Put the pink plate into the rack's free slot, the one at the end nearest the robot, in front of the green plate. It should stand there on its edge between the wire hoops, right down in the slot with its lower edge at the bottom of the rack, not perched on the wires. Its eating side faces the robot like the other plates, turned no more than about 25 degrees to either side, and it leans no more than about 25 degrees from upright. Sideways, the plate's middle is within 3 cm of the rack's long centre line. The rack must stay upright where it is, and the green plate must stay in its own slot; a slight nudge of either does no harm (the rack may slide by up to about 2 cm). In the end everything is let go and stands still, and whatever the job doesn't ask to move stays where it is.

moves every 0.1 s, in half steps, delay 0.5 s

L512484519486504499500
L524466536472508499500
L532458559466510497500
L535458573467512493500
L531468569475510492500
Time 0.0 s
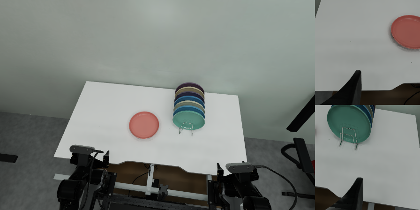C559 R581695293503566575599490505100 L436697310508565576600498491100

L527480576477508490500
L526488582477508490500
L525494590477508488500
L518494565485504491500
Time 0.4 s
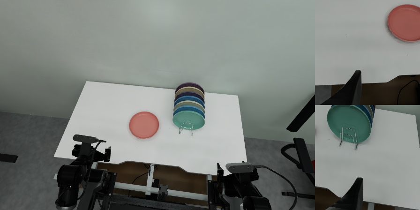C559 R581695293503566575599490505100 L439693315510577563599497488100

L514502565487502491491
L513510571485502489491
L514518585483502488495
L513512567489502489500
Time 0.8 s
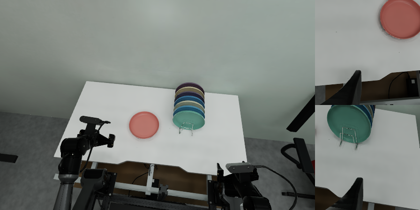C559 R581695293503566575599490505100 L443691327516586548598491484100

L510520565489502491491
L509528569487500489491
L508536580487500487500
L506526560491500489500
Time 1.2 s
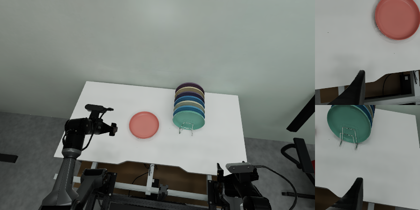C559 R581695293503566575599490505100 L445693338521591537597484484092

L506532558491500491490
L506540560489500489490
L507552570487498487500
L505536554493498491500
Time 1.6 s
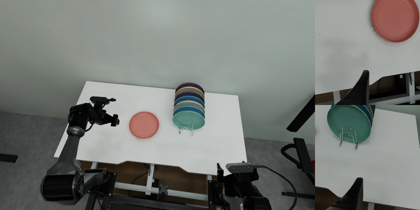C559 R581695293503566575599490505100 L446698348526593526596478485083

L505540550493498491491
L503550550493498491491
L504562558489496489500
L502546544493496491500
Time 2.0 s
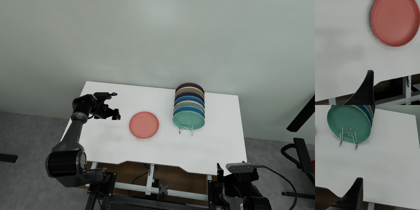C559 R581695293503566575599490505100 L447705357530594518595472486074

L502548540493496491490
L504558540493496491490
L504572546491496489500
L503552536495498492500
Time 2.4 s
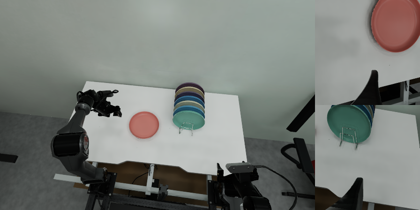C559 R581695293503566575599490505100 L448714364535593511594466489065

L505554530495496492491
L507562527493496493491
L507572529493496491500
L504556524495496492500
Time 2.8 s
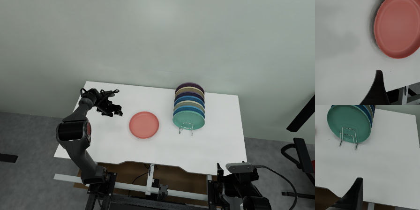C559 R581695293503566575599490505100 L448724370539592505592461493056

L508546517497496494490
L509540513498496496490
L511538511
L509534509500498498500
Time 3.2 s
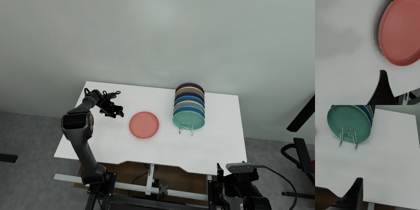C559 R581695293503566575599490505100 L449735374542591500590458496048

L511526509500498498500
L513522507
L513518505500500496500
L511518507
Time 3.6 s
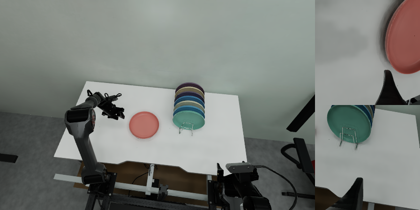C559 R581695293503566575599490505100 L449744375545590498590455499038

L511518507
L509516507500498498500
L509510507
L509504507
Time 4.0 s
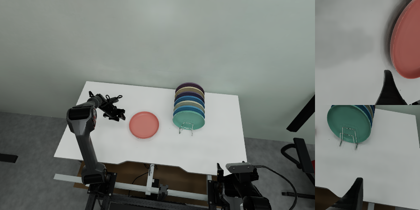C559 R581695293503566575599490505100 L450749375545589497589455501038

L507500507
L507500507
L507500507
L507500507
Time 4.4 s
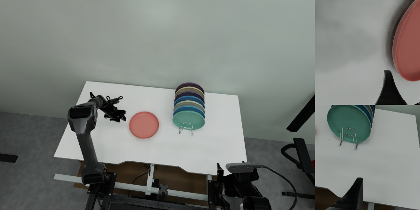C559 R581695293503566575599490505100 L451751375546589496589454501038

L507500505
L504500502
hold
hold
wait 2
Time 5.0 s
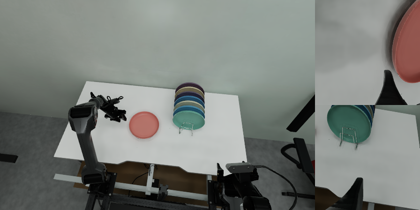C559 R581695293503566575599490505100 L451752376546589496589454501038

L510520499
L522538500
L530556499
L532558495
L527554493
L522544494
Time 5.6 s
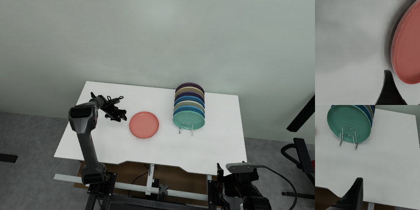C559 R581695293503566575599490505100 L452752376546589497589454502038

L518536494
L514530495
L512524495
L507516493
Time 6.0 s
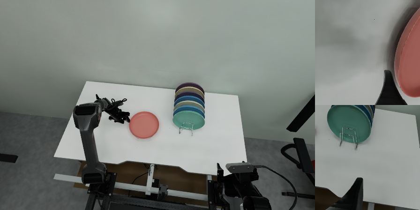C559 R581695293503566575599490505100 L456760377546589497589454502038

L506514495500502500492
L506514495500502500492
L508518495
L508516495
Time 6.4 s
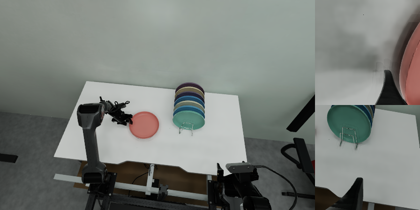C559 R581695293503566575599490505100 L459766376546589497589454502038

L506510495500502500487
L504510496500502500487
L502508496500502500476
L500504496500502500481
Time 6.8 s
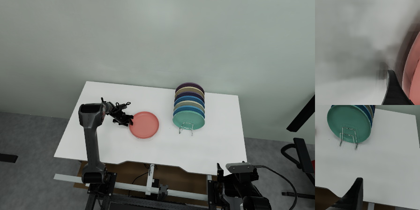C559 R581695293503566575599490505100 L461768376546589497589454502031

L500504496500502500492
L497504494500502502492
L497504494498502502492
L497504494
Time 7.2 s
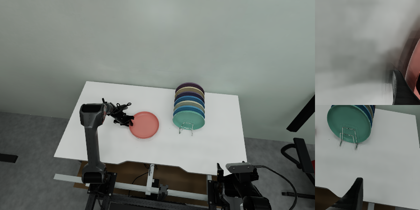C559 R581695293503566575599490505100 L462770376546589497589454502014

L499504494
L500504496
L500504496
L500504496
L500504496
L500504496
L500502496
L500502496
L500502496
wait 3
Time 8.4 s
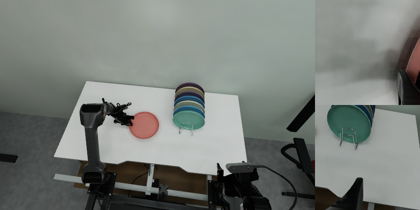C559 R581695293503566575599490505100 L462770376547588497588453502009

L502480498506504501493
L504458496512506503493
L512430495525512508493
L520404500537516512493
L529392505546518514493
L533390509549518511493
L537396506549520509493
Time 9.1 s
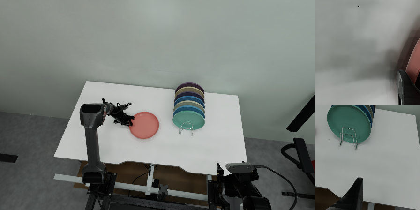C559 R581695293503566575599490505100 L462769376546589498589454502009

L541400506547520510494
L547400504547518508494
L549402503547518506494
L550404501547520504494
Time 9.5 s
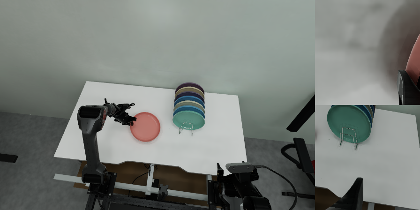C559 R581695293503566575599490505100 L465758373538592508592463486008

L552406501547522504494
L558406498546520502494
L560406498546520500494
L564406498546520498494
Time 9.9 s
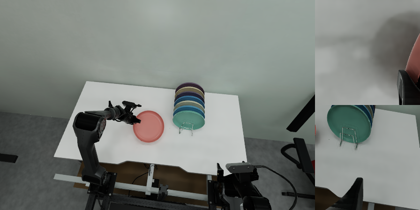C559 R581695293503566575599490505100 L472745371534591524590475465007

L566406498548522497494
L572406495548520495494
L574406497546520496494
L580408496546518494494
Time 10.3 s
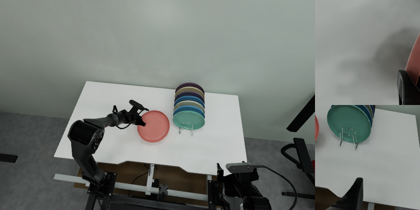C559 R581695293503566575599490505100 L481734368535585539584489447007

L584408498546518494494
L583412502543514492494
L581412508541510490494
L567424512535506489494
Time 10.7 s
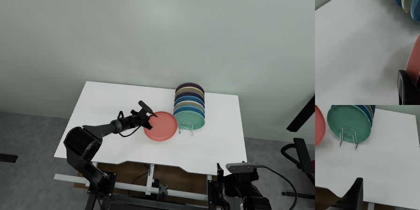C559 R581695293503566575599490505100 L494723366541575551573506432007

L568436516533504491494
L572440517533504491494
L574442519533504493494
L550448517525500492494
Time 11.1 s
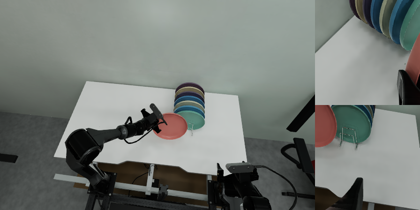C559 R581695293503566575599490505100 L508714363549563560562523425007

L540452520521498492494
L537458525519496492494
L537460525519494492494
L530460523517494492494
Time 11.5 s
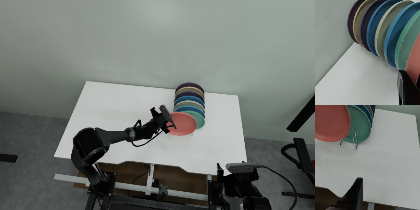C559 R581695293503566575599490505100 L520709363554552566557535426007

L524460522513494491494
L518462520511494491494
L514462519511492489494
L512462519509492489494
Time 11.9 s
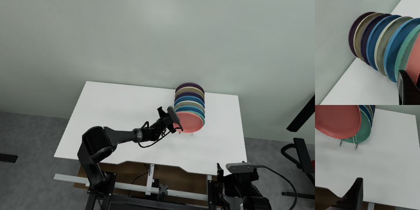C559 R581695293503566575599490505100 L528707364556545570555543428007

L512462519509492489494
L512462519509494491494
L506462518507494491494
L502464516505492489494
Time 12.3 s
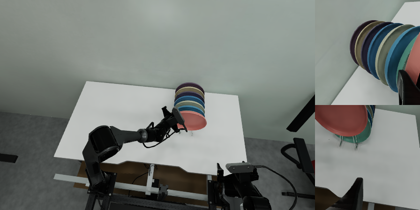C559 R581695293503566575599490505100 L533706365556541572553548430007

L498464516503492490494
L496464517503492490494
L496466517503492490494
L496466517503492490494
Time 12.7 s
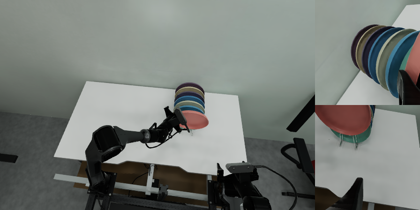C559 R581695293503566575599490505100 L536706365557538573553550432007

L495470515503494490494
L495478511501496494494
L495484507
L496486504
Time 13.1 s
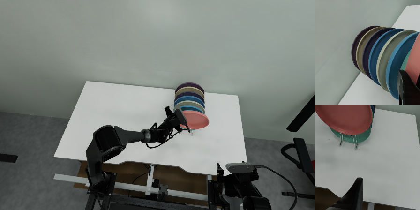C559 R581695293503566575599490505100 L537705366557538573553551432007

L498492502
hold
hold
hold
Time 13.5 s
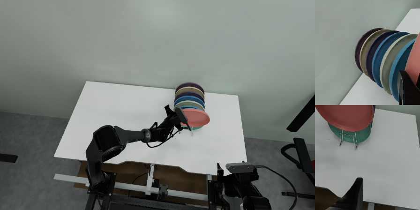C559 R581695293503566575599490505100 L537703367556536575556550434007

L502514502496504500494
L507526505492508501494
L508542503492508501494
L508556501494508503494
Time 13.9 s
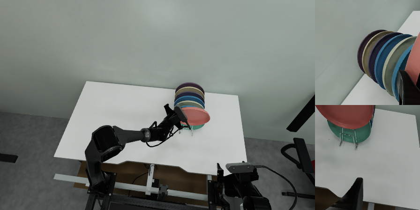C559 R581695293503566575599490505100 L536701368556535575558549435007

L506574497496506504494
L503586494496504504494
L502594496
L500590498
L500568498
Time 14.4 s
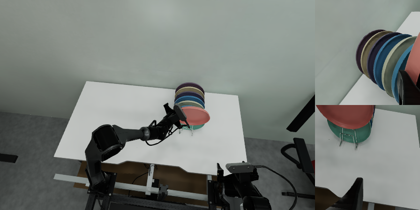C559 R581695293503566575599490505100 L536703369558535574557547433007

L498558498496502502494
L498552500
L498552500496502502494
L500550498
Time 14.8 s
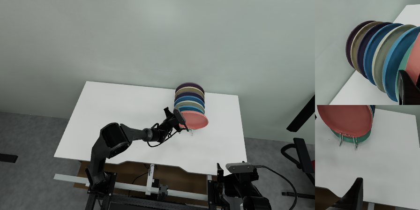C559 R581695293503566575599490505100 L537714369558537572556546431007

L498540498496502504494
L498534498
L500532498
L502534496
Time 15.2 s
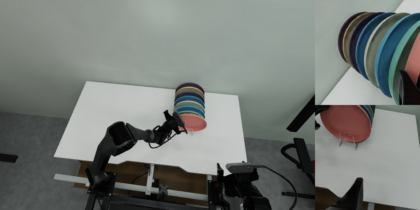C559 R581695293503566575599490505100 L537722369558538572556545430007

L502534498498502502494
L502530498
L502522498
L502516498
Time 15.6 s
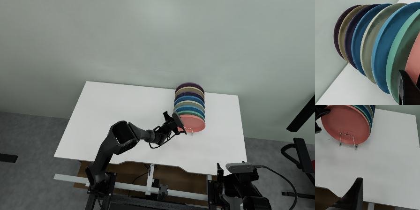C559 R581695293503566575599490505100 L536726370558540571556545430007

L502512498
L502512498
L500510498
L500506498
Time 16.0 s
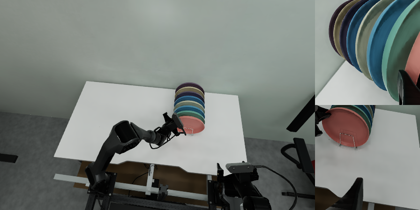C559 R581695293503566575599490505100 L536730370557541571555544429007

L500504498
L500504500
L498504500
L498504500
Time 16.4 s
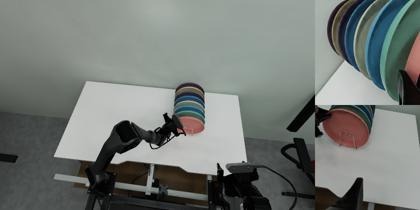C559 R581695293503566575599490505100 L536731369558541571555545429007

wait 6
L500502498498500500521
L500502498498500500521
L500502498498500500514
hold
hold
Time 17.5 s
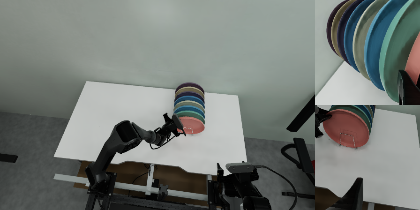C559 R581695293503566575599490505100 L537731369558541570555545429007

hold
L491494487
L480486476
L464466461500500500513
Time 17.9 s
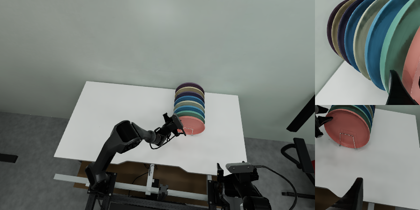C559 R581695293503566575599490505100 L536731370558541571555544429026

L455446452500500498513
L450430457502500498521
L446424463502498498516
L451428471502500500523
L455434474500500500516
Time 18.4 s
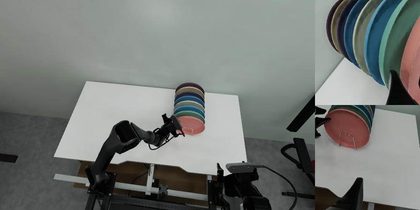C559 R581695293503566575599490505100 L534731368558542570554544429030

L470460483500500500507
L483480492
L492496497
L494498499
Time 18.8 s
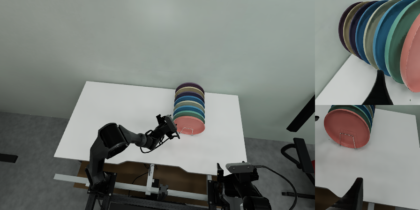C559 R581695293503566575599490505100 L526720361558541570555544429058

L494498499
L494498499
L496498498
hold
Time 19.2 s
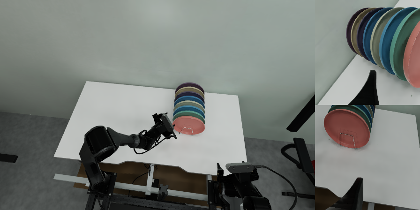C559 R581695293503566575599490505100 L522714359559540570554544429069

hold
hold
hold
hold
hold
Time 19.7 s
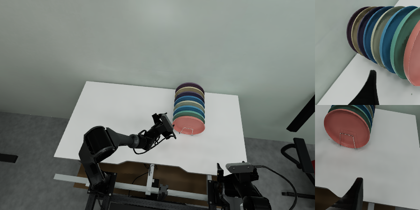C559 R581695293503566575599490505100 L521714359558541570555544429069

hold
hold
hold
hold
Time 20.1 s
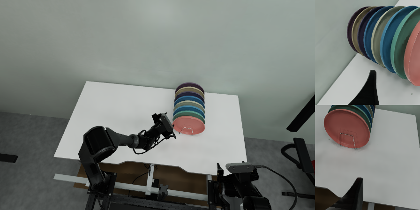C559 R581695293503566575599490505100 L521713359558541570555544429069

hold
hold
hold
hold
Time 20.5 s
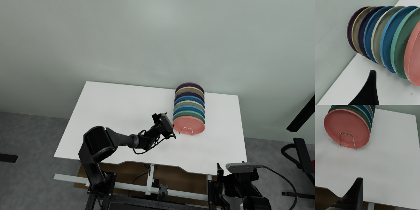C559 R581695293503566575599490505100 L521713359558541570555544429069

done
